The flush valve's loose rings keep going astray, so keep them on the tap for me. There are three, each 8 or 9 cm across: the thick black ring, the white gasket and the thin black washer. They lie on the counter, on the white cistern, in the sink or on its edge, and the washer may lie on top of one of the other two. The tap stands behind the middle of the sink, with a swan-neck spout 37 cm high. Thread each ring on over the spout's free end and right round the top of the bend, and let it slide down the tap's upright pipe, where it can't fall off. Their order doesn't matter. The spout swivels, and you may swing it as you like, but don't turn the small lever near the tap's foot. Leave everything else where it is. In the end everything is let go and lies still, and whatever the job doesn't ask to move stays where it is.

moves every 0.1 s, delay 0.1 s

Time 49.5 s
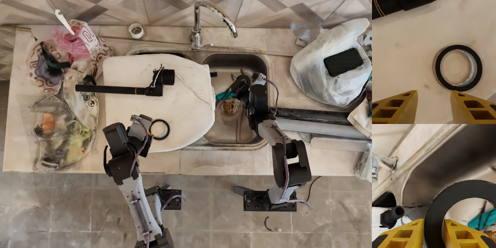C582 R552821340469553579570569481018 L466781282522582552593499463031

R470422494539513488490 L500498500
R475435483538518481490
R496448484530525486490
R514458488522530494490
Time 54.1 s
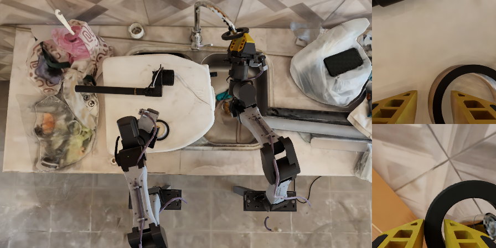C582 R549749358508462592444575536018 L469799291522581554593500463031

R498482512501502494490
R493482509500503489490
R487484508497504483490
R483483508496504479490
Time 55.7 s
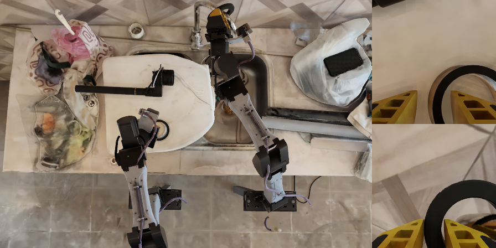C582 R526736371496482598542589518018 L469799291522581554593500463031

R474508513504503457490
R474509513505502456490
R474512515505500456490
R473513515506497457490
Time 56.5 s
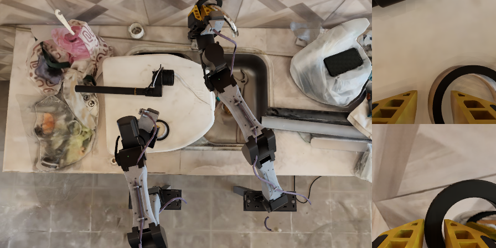C582 R510746380479490597593528523018 L469799291522581554593500463031

R485522513503487461490
R490523513507485463490
R496528512509483464490
R498531511509481464490
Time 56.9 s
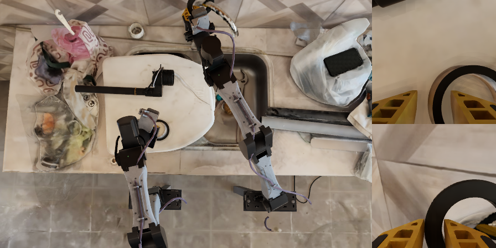C582 R505754382464501593593492536018 L470799291522581554593500463031

R500531508507479466490
R500531505505479468490
R500517503505484479490
R499503501506489489490
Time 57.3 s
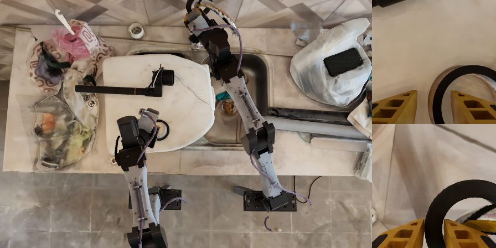C582 R505765384450514585577462552018 L470799291522581554593500463031

R499495501505494496490
R501496502503496498490
R503498503
R503501504
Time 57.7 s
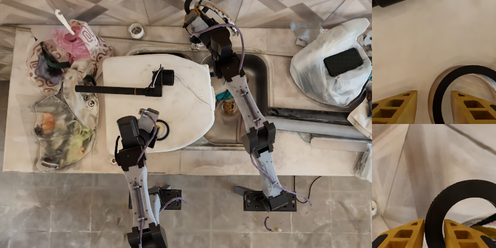C582 R504764383445514582571456555018 L470799291522581554593500463031

R505504505
R505504504
R504502502
R501498500
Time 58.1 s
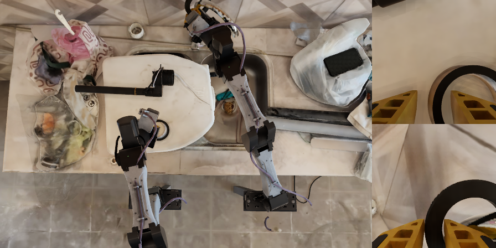C582 R505766384444514581570455556018 L470799291522581554593500463031

hold
R501498500
R501498500
R501498500
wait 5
R500499498500501501514 L500500499500500500469
R499500496500501501511 L500500499500500500469
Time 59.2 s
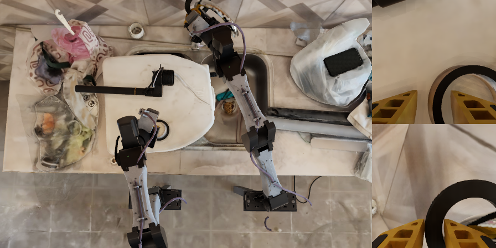C582 R505766384444514581570455556019 L470799291522581554593500463021

R501500492500500500508 L500500500500500500490
R505499488 L500500500500500500490
R510491475498502502500 L500500500500500500490
R514481463498503505500
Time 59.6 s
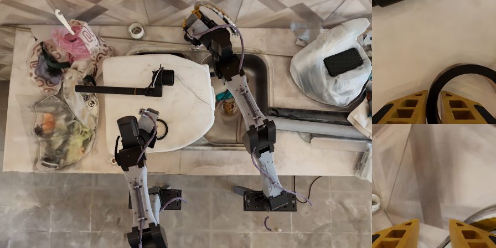C582 R504772383443516580569456558028 L470799291522581554593499463010

R517476452488509516500
R515478447478514527500
R515487451470519537500
R508495455467522542500
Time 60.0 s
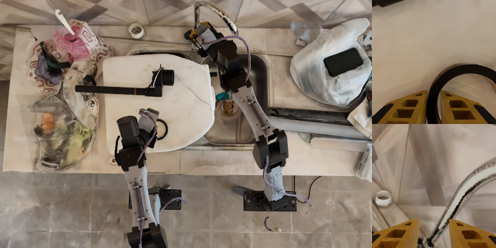C582 R511769370449521583579473555028 L470799291522581554593499463010

R509503459466525544500 L502489503501501499490
R513507462466529545500 L505478506502501498490
R522505462469532546500 L516459520508504494490
R528500460472535546500 L527441535515507491490
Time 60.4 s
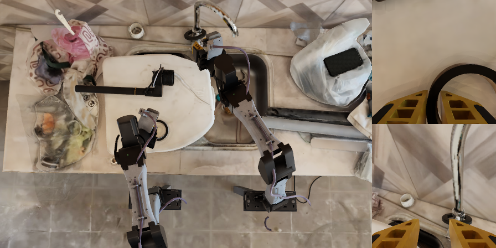C582 R513771360458531585591517539028 L470799290522583551593497463010

R543497457475537544500 L540430546522512489490
R555495456478539541500 L549430549525516487490
R567491458484532528500 L556436550528522490490
R574489462489523516500 L560441549530525494490
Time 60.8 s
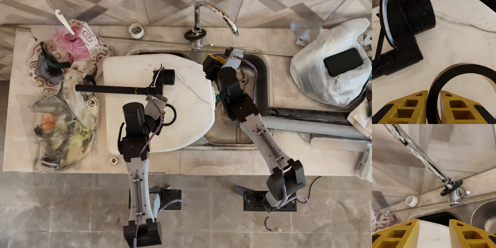C582 R526772345476546586580559491028 L480782305534570562587501451010

R580488466494511500500 L560450546535528504490
R579490467496501489500 L557456544539529512490
R571491466498492480500 L549466539542526521490
R565492464499486475500 L542474536544523527490
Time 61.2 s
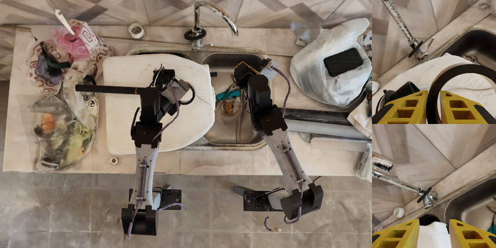C582 R555767336491552585576559473028 L498771322550547573571527434010

R562493463500485472500 L534480532545517532490
R561494462501487471500 L529491529544512536490
R560495461501492472500 L525498526542506539490
R560497461500496473500 L522499525543503540490
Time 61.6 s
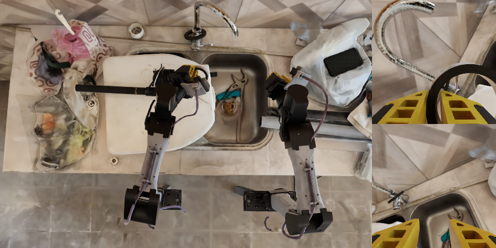C582 R580762326499553585590538477028 L511766334553524581543575449010

R559499462499500474500 L520497524543498540490
R557500463498502475500 L518496523543495540490
R545502468497502478500 L516497520538492536490
R534504474497500481500 L513497517533490532490
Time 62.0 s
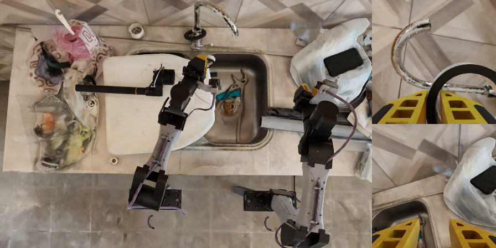C582 R603758314517549585595515472028 L519765343549503587509599492010

R516508483496498488500 L507497510521492522490
R504511491496497493500 L502495504512495513490
R496511495497497497500 L499489500507498505490
R495511495497497499500 L500486498506500501490
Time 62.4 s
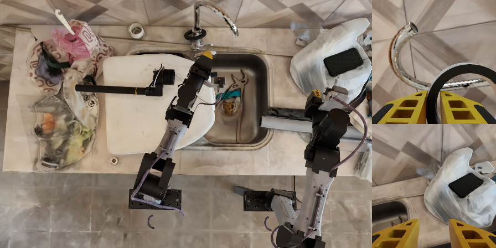C582 R611757310525548584596502471028 L521769347543497590486598510010

R495511495498498500500 L501487498505501500490
R495510496 L501487498504501499490
R496507497 L501490498503501499490
R496503498 L501491498
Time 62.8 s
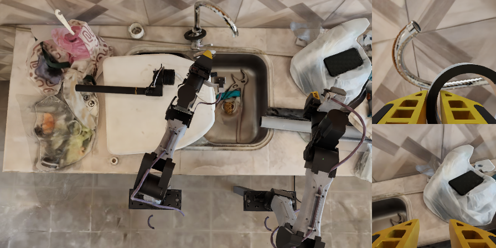C582 R610759309524549584596501472028 L521768347543495590484598513010

R497501499 L501492498
L501493499
L501494499
L500494499
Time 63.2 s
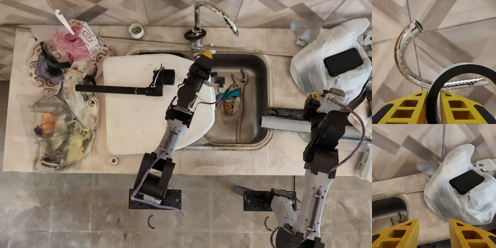C582 R610759309524549584596501472028 L521767347543494590485598514010

L500494499
L500494499
L500494499
L500495499
L500494499
L500495499
L500495499
L500495499
L500495499
L500496500
L500498500
hold
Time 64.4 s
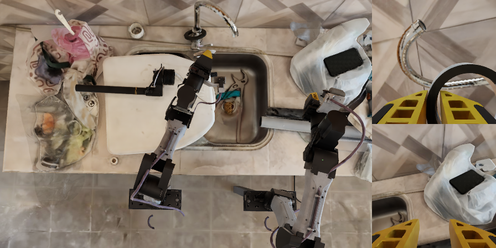C582 R610759309524549584596501472028 L521766347543493590485598515010

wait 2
L513498495498501496490
L525496491497501492490
L539496480488500486490
L543497473479498482490
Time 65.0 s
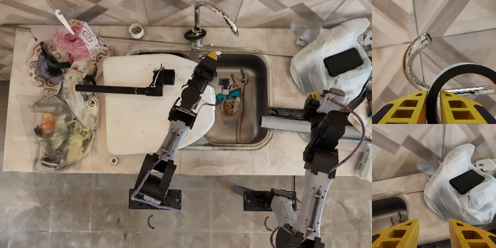C582 R610759309524549584596501472028 L528765344546494589490599512010

L546491472479493481490
L547482476484488481490
L537485507505485490490
L526493536523483500490
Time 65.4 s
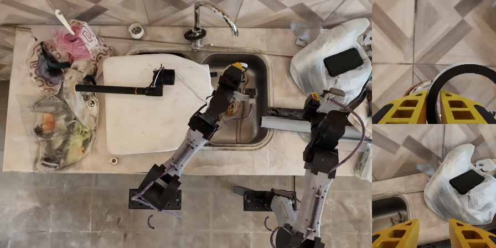C582 R610759309524549584596501472028 L549759333547501588507600496010

L506520555528480512490
L495549557524477523490
L484544547520478525491
L478526538518480522490
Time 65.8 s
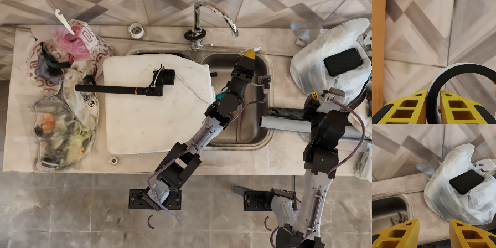C582 R610759309524549584596501472028 L555754345534467588507594533010

L480510526513484514490
L485504518509487508490
L489509517505489505490
L489514519504490504490
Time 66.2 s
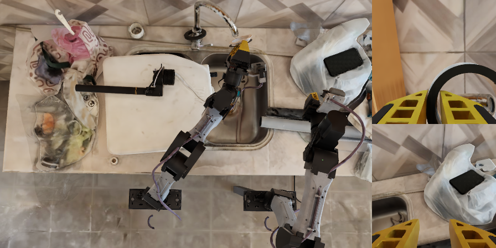C582 R610759309524549584596501472028 L549750350525452584494586551010

L488518522503491505490
L485514523503492504490
L480509523503493502490
L475504522503494500490
